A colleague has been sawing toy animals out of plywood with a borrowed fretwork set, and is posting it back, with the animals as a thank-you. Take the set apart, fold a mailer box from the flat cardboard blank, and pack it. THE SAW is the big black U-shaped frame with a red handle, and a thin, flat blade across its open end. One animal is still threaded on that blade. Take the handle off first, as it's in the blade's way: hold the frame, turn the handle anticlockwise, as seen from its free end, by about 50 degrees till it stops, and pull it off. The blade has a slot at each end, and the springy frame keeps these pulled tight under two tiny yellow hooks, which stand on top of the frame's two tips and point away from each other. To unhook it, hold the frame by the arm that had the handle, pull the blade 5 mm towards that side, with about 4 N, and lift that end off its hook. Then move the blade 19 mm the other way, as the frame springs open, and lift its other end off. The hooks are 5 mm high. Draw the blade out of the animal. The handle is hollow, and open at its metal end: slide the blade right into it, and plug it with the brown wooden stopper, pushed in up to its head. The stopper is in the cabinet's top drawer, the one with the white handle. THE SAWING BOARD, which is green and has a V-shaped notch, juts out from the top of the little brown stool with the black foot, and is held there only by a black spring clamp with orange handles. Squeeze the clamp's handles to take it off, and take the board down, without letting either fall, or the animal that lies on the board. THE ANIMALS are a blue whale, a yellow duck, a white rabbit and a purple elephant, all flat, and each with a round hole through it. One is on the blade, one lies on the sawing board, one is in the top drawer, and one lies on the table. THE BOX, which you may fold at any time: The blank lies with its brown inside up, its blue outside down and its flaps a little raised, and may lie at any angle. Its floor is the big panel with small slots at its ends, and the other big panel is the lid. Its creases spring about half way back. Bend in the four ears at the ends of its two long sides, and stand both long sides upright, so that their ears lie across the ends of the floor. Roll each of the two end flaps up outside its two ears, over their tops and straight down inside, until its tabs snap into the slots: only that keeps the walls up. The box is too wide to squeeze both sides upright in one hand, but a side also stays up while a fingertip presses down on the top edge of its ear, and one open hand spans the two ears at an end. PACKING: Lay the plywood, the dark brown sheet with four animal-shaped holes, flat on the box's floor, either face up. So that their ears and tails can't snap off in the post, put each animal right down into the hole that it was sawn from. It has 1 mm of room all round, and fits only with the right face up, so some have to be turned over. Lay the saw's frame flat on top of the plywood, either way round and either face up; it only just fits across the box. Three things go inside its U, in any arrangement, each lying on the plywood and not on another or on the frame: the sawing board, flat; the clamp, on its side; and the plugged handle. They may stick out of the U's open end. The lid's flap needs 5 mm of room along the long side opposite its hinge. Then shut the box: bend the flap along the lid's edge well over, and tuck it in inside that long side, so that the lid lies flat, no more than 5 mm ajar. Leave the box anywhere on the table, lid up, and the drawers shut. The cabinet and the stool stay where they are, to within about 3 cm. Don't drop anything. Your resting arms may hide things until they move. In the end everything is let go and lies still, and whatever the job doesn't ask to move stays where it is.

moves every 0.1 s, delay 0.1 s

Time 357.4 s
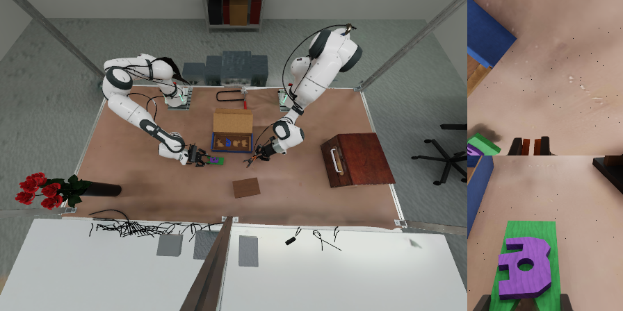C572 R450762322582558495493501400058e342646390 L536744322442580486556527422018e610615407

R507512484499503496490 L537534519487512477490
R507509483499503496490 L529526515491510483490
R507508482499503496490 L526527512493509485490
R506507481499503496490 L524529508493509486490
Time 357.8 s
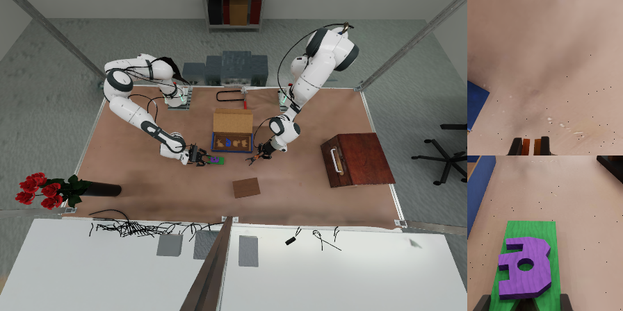C572 R450764323582557495493501400058e342648390 L542751326454587482553511416018e608615408

R506505481499503496490 L520529505494507489490
R506503481500503496490 L516528505496505492490
R506502481500503497490 L511524504498504495490
R506502481500503497490 L507520502498502497490
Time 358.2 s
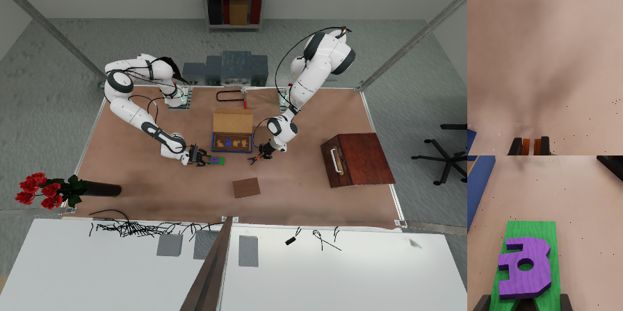C572 R450765322582557495493501400058e342649389 L547759328461590481549502413018e606617406

R506502482500503497490 L504516500
R506502484500502497490 L502513498
R506501487500502497490 L502511496
R505500492 L503509495
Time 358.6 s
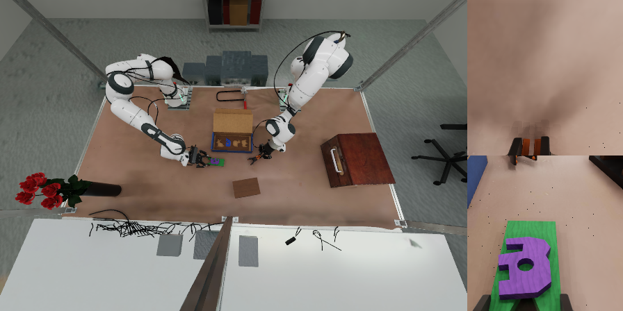C572 R451766319583555492490501400058e342652388 L547765329463591480548500412018e605620402

R504499496 L503505495
R502497500 L503503496
R500497502 L502500496
R499497502 L503500497
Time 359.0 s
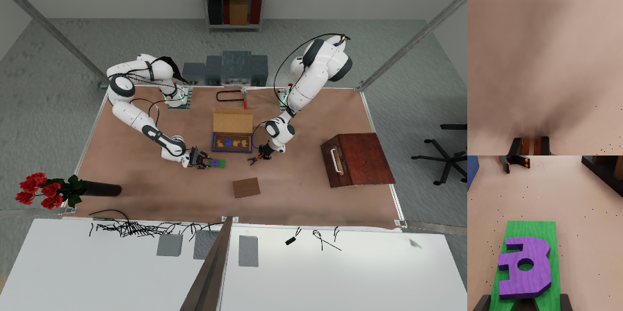C572 R452766317584554492489501401058e342654388 L547766329463591480548500412018e606622401

R498498503 L503500497
R497499503 L503500497
R497499503500499501515 L502500498500500500540
R497499503500499501515 L502500498500500500540
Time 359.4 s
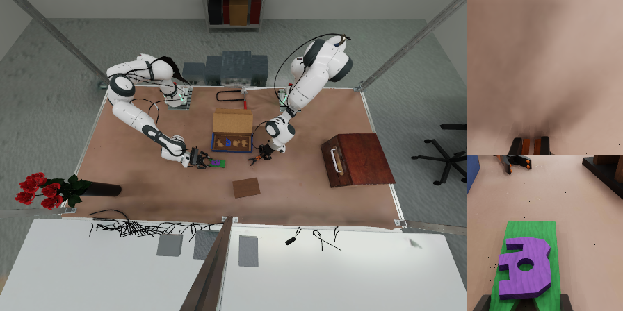C572 R452766317584554492490501401058e342654388 L548766328463591480548500412018e606622401

R497499503500499501515 L500500499500501500540
R497499503500499501510 L500500500500501500540
R497499503 L500501500500501500540
R497499502 L500501501500501500528
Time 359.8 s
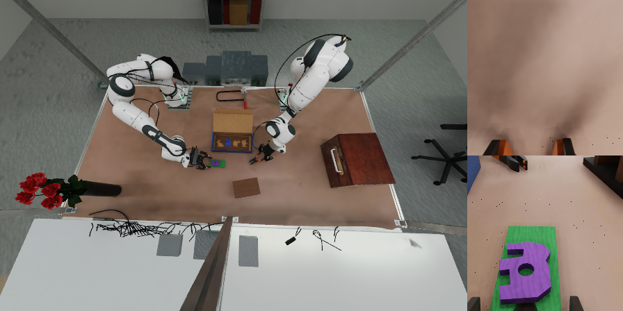C572 R452766317584554492490500400073e342654388 L548766328463591480548500412064e607622400

R497499502 L500501501500501500516
R497500502
R497500503
R498501503
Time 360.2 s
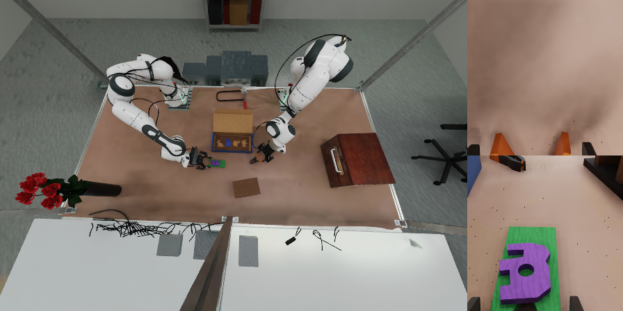C572 R452765317584554492491500400073e342653388 L548766328463591480547500412079e607622400

R499501502
hold
hold
hold
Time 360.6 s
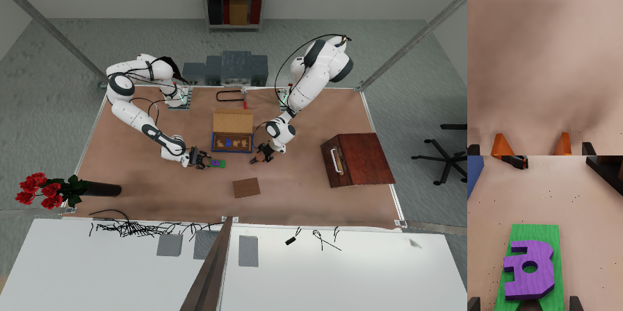C572 R451766318583555493491500400073e341652389 L548766328463591480547500412079e607621401

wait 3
R492493500 L504489502
R483487501 L508479504
R479474501 L509464506
R479462502 L511451508
R486449503 L511438511
R494440504 L510431514502498499500
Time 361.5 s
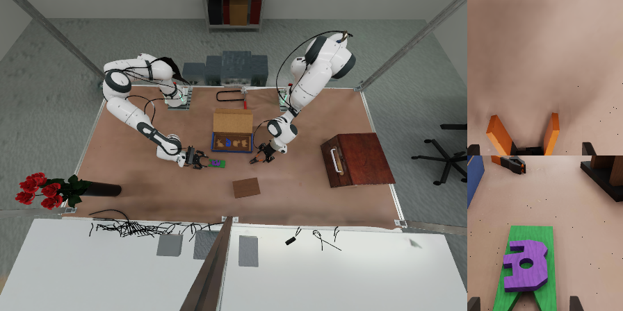C572 R445758317584554492491501400073e339646391 L549758325461590479545499411079e608617405

R499455505 L508446517502497499500
R501472506 L507464518502497499500
R501489505 L507483518502497499500
R502497503 L506495515503498498500
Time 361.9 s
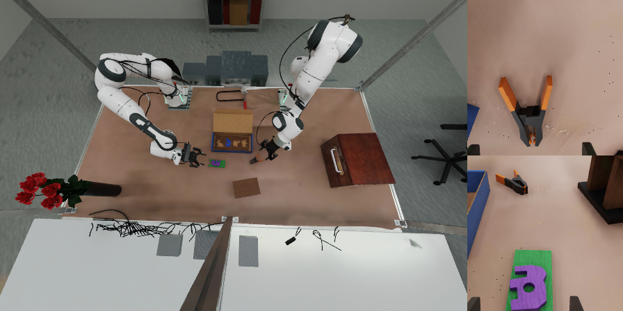C572 R445747318583555493492500400073e338638396 L549745326461590479545498411079e609610414

R502499500 L505498512503498498500
R502498497 L504497509502497499500
R501498496 L503495507502497499500
R502498496 L501494506
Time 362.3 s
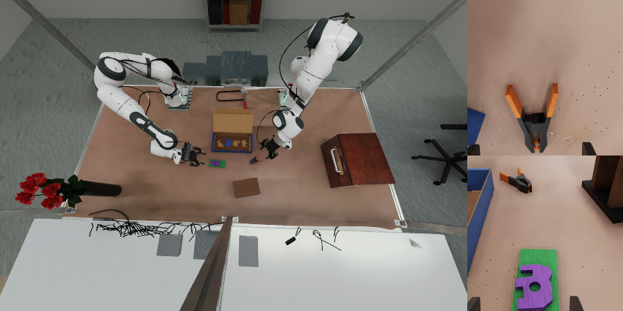C572 R445747319583555494492501400073e338637396 L550746328463591480546500411079e608609416

R502498496 L501494504
R503498497 L501495502
R503499497 L501498501
R502500497
